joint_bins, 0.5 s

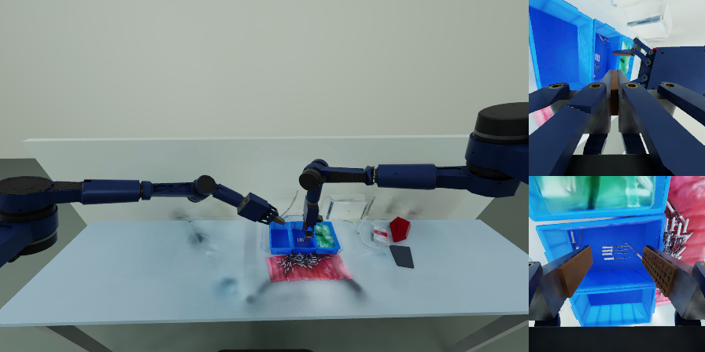R joints -3 71 -64 -83 -73 -27, 528 -176 69, 0 0 -100, -100 9 0, 57. L joints 11 66 -67 39 -28 152, 518 -65 160, 12 -77 -63, 10 -62 78, 0. Torso joints 30. Base. Camera 18 1 696, 84 0 -54, 0 -100 0

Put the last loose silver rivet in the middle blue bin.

129 127 112 123 127 214 190 128 128 128 128 128 128 0 128 128 128 128
